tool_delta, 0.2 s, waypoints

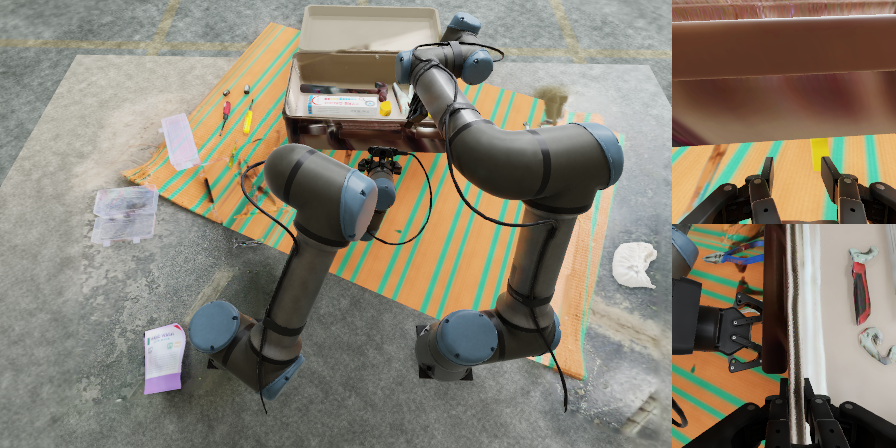R 217 848 815, -34 92 -16, 5 19 98, 16. L 136 983 778, 9 54 84, 99 0 -11, 50. Camera 1034, -1 88 48, 100 1 0

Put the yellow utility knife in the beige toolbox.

R502500497500500500484 L498531521499501501499
